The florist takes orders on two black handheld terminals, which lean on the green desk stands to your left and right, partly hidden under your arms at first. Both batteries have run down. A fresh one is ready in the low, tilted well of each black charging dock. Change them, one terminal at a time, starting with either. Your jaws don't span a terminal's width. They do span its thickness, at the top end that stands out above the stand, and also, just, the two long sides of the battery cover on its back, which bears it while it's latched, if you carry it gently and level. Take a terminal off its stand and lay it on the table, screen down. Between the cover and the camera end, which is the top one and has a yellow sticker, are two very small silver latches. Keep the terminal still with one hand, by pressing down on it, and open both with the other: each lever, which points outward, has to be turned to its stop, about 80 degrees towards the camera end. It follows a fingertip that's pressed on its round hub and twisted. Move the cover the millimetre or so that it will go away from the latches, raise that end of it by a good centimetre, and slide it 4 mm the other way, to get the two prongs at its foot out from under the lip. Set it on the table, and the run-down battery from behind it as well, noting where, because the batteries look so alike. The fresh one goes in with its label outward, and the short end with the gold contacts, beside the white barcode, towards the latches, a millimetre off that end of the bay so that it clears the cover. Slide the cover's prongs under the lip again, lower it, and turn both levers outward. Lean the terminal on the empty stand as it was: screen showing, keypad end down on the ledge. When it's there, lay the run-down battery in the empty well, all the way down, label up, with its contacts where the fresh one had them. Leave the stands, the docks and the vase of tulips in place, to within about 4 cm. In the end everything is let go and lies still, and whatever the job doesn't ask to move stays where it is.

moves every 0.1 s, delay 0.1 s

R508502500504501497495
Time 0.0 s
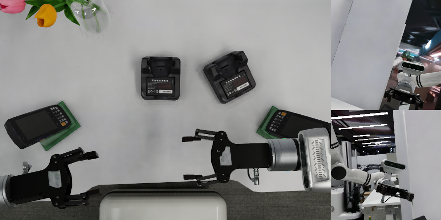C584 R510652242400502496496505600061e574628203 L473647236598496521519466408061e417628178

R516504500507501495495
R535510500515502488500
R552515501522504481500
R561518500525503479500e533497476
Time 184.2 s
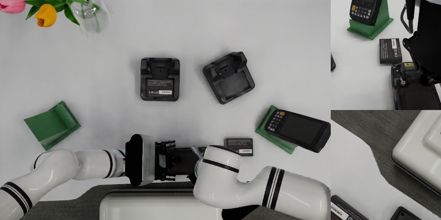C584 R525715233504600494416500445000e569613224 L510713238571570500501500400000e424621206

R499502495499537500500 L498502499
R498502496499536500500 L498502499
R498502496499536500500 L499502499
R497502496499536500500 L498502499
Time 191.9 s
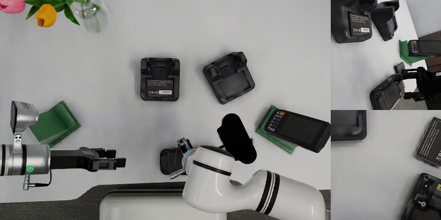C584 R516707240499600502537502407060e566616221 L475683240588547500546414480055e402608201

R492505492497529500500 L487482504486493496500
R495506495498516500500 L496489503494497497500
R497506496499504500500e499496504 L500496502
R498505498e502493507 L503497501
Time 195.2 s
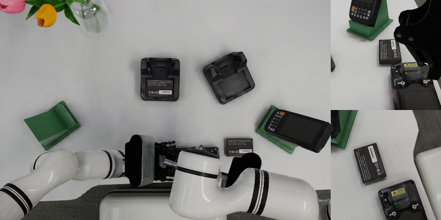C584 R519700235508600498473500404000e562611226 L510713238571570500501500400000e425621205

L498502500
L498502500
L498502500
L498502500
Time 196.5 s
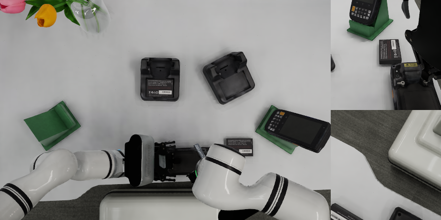C584 R526712233504600493413500450000e569619217 L510713238572570500501499400000e425622205

R498506497e500496505 L498502500
R500503501 L498502500
R500503501 L498502500
R500502500 L498502500
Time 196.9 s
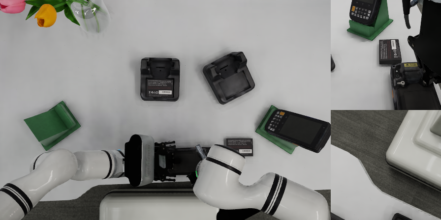C584 R526715232504600492412500452000e569619218 L510713238572570500501499400000e425622205

R499502500500507500500 L498502500
R499502500500514500500 L498502500
R498502500501526500500e504502497 L498502500
R497502500501537500500e505504494 L498502500
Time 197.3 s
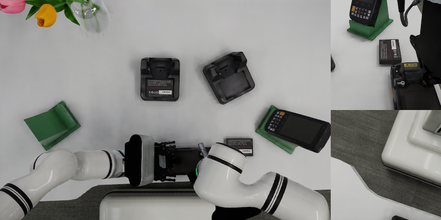C584 R525715231503600491405500468000e569620217 L510713238572570500501499400000e425622205

R497502500500538501500 L498502500
R498502499500538501500 L498502500
R499502498499532500500 L498502500
R499502497499525500500 L498502500
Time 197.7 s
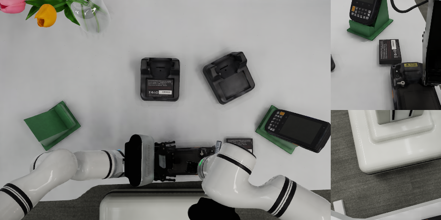C584 R524715233497600493404499529000e571622213 L510713238572570500501499400000e425622205

R499502496499513500500 L498502500
R500502495e501499501 L498502500
R500502495e501498503 L498502500
R500502495 L498502500
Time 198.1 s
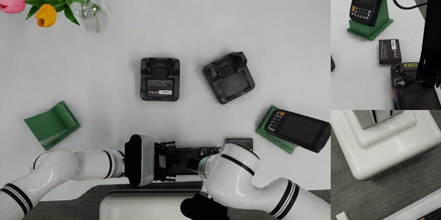C584 R524715233496600493408499540000e572623212 L510713238572570500501499400000e425622205

R500502495 L498502500
R500502495 L498502500
R500502495 L498502500
R500502495 L498502500
R500502495 L498502500
R500502495 L498502500
R500502495 L498502500
R500502495 L498502500
R500502495 L498502500
R500501495499503500500 L498501500
R500501495499506500500 L498500500
R500497496499508500500 L496494500499498501500
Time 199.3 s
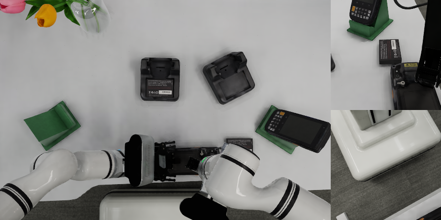C584 R524715233495600494410499544000e572623212 L510713238572570500501499400000e423621205

R500493496499509500500 L494488501497497500500
R498489500500497500540e504493509 L485481504490490497540
R498487501501486500540e505488515 L477476505482484496540
R496489506503471501540 L466472506475478494540
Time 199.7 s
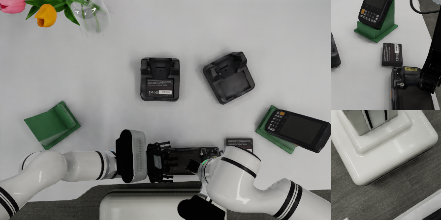C584 R523711232495600493409499541029e573621214 L505705238574567499515483403030e417618204

R494494506503459502532 L462468507469474492526
R493496507504456502519 L460470506467474493513
R492497507504455501509 L463470506469477493500
R491497507504452501500 L462469506467478492500
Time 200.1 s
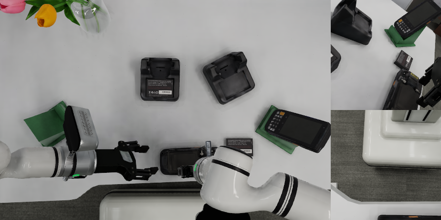C584 R521709233497600495401496484059e572616220 L491694239581558500540444427055e407613201

R490497508504450501500 L460468506464477492500
R492497508503452500500 L464469506467480493500
R491496507503454500500 L468471505470483493500
R491497507503455500500 L478478504478489494500
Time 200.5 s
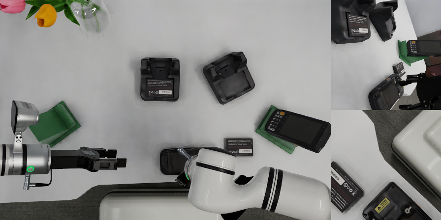C584 R517708235499600497439497421060e567611226 L475682241588547500546414480055e402609201

R492498506502456500500 L486484504486493496500
R493500505502465500500 L496490502493497498500
R494503504501474500500 L499496501
R497505502500486500500 L501498501
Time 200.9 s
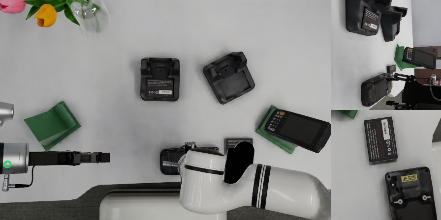C584 R514708238500600500499500400060e563606229 L470677241591542500542409500055e401607202

R497505500500496500500
R498504498
R498502498
hold
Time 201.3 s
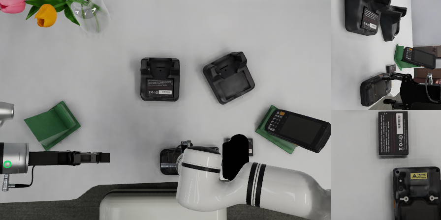C584 R514710238500600500502500400060e562607229 L470677241591542500542409500055e401607202

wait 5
R500502500
R500504499
R500505499
R500506499
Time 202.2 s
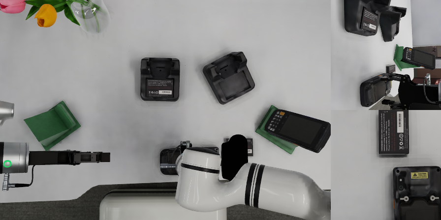C584 R513711238500600500503500400060e561607229 L470677241591542500542409500055e401607202

R500504499
R500503499
R499503500
R500504500
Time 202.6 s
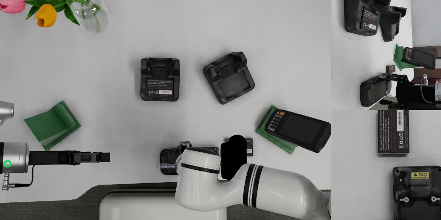C584 R513712238500600500503500400060e561608228 L470677241591542500542409500055e401607202

R500504499
R500504499
R499504499
R500503499
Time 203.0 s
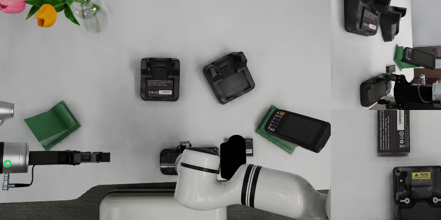C584 R513714238500600500503500400060e561608228 L470677241591542500542409500055e401607202

R500503499
Re498497502
Re498496503
hold
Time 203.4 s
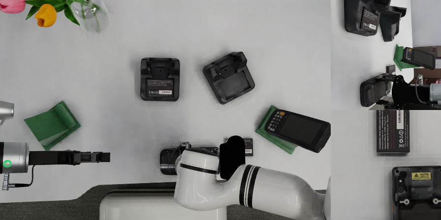C584 R513715237500600500503500400061e560609228 L470677241591542500542409500055e401607202

hold
hold
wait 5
R500499501500499500460
R500499500500499500460
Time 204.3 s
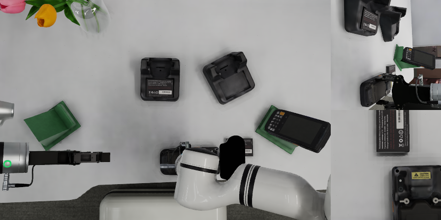C584 R513715237500600500503500400055e560608228 L470677241591542500542409500055e401607202

R500500500500500500460
R500500500500500500460
R500500500500500500460
hold
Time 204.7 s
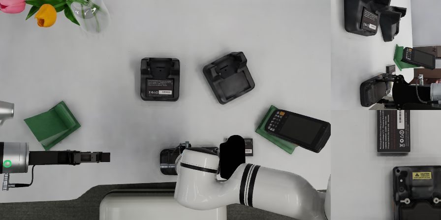C584 R513715238500600500503500400055e560607229 L470677241591542500542409500055e401607202

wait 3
R500499500
R500497500
R500492500
R500487501
R500484502500504500490
R500483502500508501490
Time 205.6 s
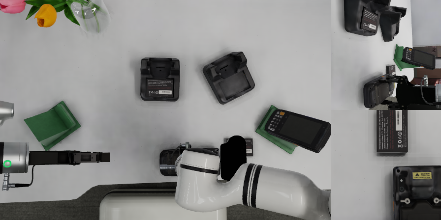C584 R513710237499600499500499400055e561606230 L470677241591542500542409500055e401607202

R499486502500516502490
R499490503500524503490
R500493502499527503490
R500495502499528504490
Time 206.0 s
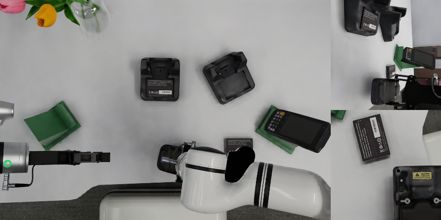C584 R512706238495600500468498405055e565606230 L470677241591542500542409500055e401607202

R499495502498529504490
R499495501497530504490
R498495502497530504490
R499495501497530504490
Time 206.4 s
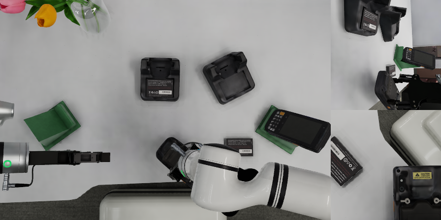C584 R511704239490599500433493426055e569608228 L470677241591542500542409500055e401607202

R499495502496531505490e511513487
R498495501495530505490e510514486
R498496499495530504490
R496495498494530505490
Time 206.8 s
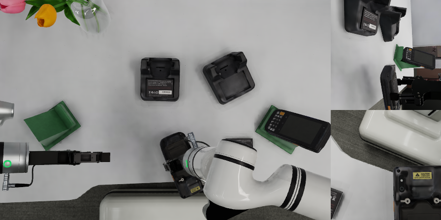C584 R511702240483599500408484465055e574612223 L470677241591542500542409500055e401607202

R496495500494530505490
R496495500493530505490
R495494499493529505490
R496495500492530505490
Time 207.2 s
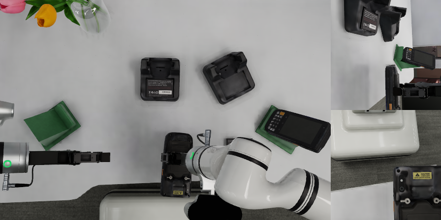C584 R509699241476597500404477518055e577617218 L470677241591542500542409500055e401607202

R496495500492530505490
R496495500492529505490
R495494499491527505490
R496495500491527505490
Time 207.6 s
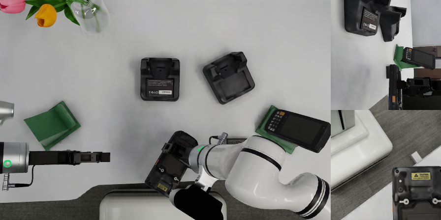C584 R508697241471596500421476556055e578620214 L470677241591542500542409500055e401607202

R495495500491527505490
R495494499490528505490
R494494500489529505490 L505503500
R495494500488528506490 L510505500
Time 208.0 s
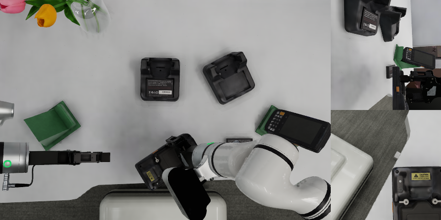C584 R507695242465594500459484590055e577623209 L470677242590543501543410500055e402608202

R495494499489527506490 L518508498
R495495499489526505490 L523511498
R495496499492518504490e502500498 L521509498
R496497499495511503490e506498501 L515507499
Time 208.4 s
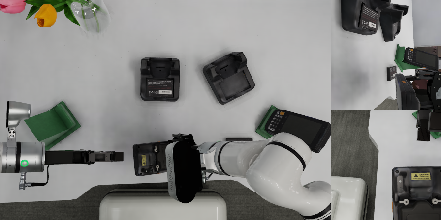C584 R506693242459591500493497600055e576626205 L477680242591542501542409500055e404610202

R499498501498505501490 L507504500
R499498502 L503501499
R498498501
R498499500
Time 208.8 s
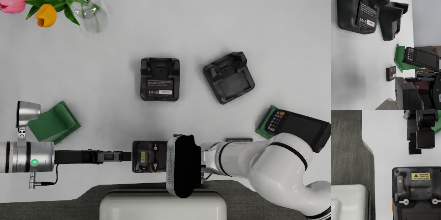C584 R506692242458591500500500600055e577625206 L481681242591542500542409500055e405611202

hold
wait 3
L502503500
L505504499
L512505498
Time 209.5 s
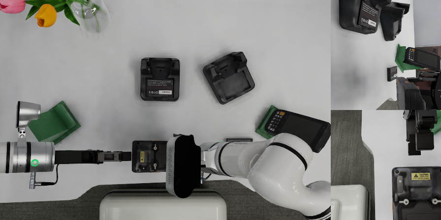C584 R505692242458591500500500600055e577625206 L481682242590543501543410501055e406611202

L515506498
L517507498
L517506499
L515505499
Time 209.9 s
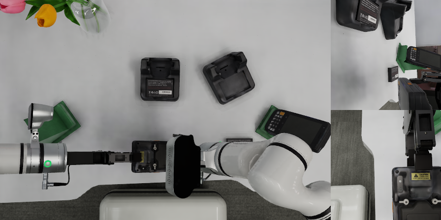C584 R505692242458591500500500600055e577625206 L486685241590543501543410501055e408613203

L513504499
L509503500
L507501500
L504500500500501499460
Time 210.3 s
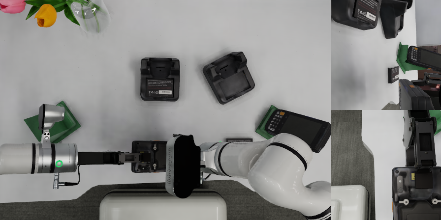C584 R505692242458591500500500600055e577625206 L490687241590543501543410501055e410615203

L503499500500501499460
L503498500500501499460
L502499500501500500469
L503499500501500500469
